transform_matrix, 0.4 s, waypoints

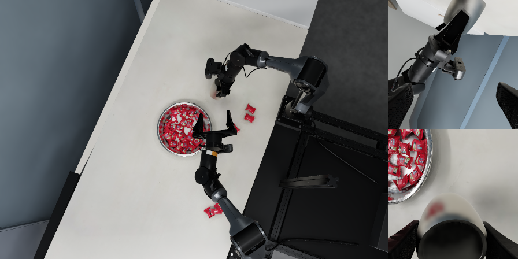R 322 -262 124, 15 31 -94, 16 -94 -29, 69. L 300 -115 236, 29 -94 -20, 85 35 -39, 99. Camera 282 164 1463, 6 -16 -98, -93 -35 0
right matrix: 0.977 0.156 0.145 0.322 0.104 -0.944 0.313 -0.262 0.186 -0.291 -0.939 0.124; gripper: 0.069
left matrix: -0.434 0.852 0.293 0.300 0.055 0.350 -0.935 -0.115 -0.899 -0.390 -0.199 0.236; gripper: 0.099

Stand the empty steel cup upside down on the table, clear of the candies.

right matrix: 0.881 0.471 0.052 0.354 0.468 -0.882 0.062 -0.261 0.075 -0.031 -0.997 0.075; gripper: 0.059
left matrix: -0.740 0.371 0.562 0.306 -0.334 0.522 -0.785 -0.018 -0.584 -0.768 -0.262 0.250; gripper: 0.100
